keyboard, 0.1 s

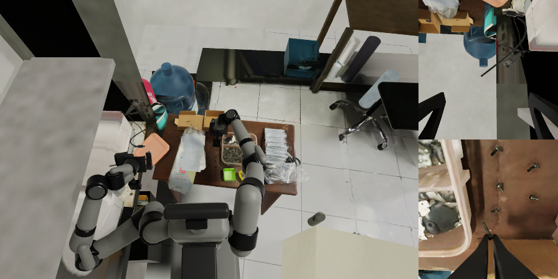R 52 1233 694, 7 99 10, -99 5 13, 5. L -292 903 419, -1 62 79, -100 0 -2, 89. Camera 1281, 0 88 47, 100 0 0

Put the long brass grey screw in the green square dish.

R> x5
